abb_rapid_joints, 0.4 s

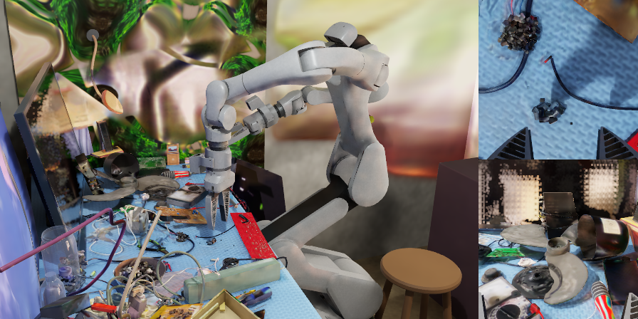R joints -144 5 8 -168 5 -25 6, 355 -260 179, 93 -1 -36, -2 -100 -2, 119. L joints -41 34 127 -88 -91 64 -17, 517 200 71, 1 -1 -100, -79 -61 0, 58. Camera 965 1626 817, -32 -88 -34, -94 34 0
T_ROB_R: MoveAbsJ [-143.6,5.0,7.8,-167.5,5.2,-25.2,5.8], vmax, fine, tool0;
T_ROB_R: g_MoveTo 118.7;
T_ROB_L: MoveAbsJ [-40.5,33.6,127.4,-87.8,-90.7,64.0,-17.3], vmax, fine, tool0;
T_ROB_L: g_MoveTo 58.0;

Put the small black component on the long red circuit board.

T_ROB_L: MoveAbsJ [-41.3,30.9,130.1,-83.9,-91.7,63.2,-19.4], vmax, fine, tool0;
T_ROB_L: g_MoveTo 58.4;
